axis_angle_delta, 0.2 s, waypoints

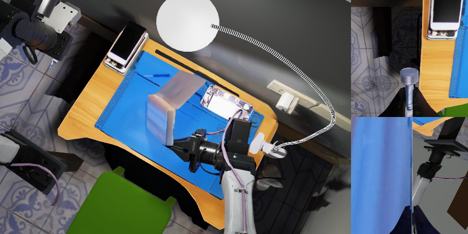R 263 -22 148, -32 92 -22, -85 -38 -35, 2. L 319 338 199, 19 2 -98, 6 -100 0, 6. Camera 226 -69 975, 13 8 -99, 55 -83 0

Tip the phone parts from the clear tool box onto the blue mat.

right position: -0.3 -0.1 -1.0; rotation: 0.28 0.96 -0.01 4.9; gripper: 0.0
left position: 0.0 0.0 0.0; rotation: 0.45 -0.76 0.47 0.1; gripper: 0.0
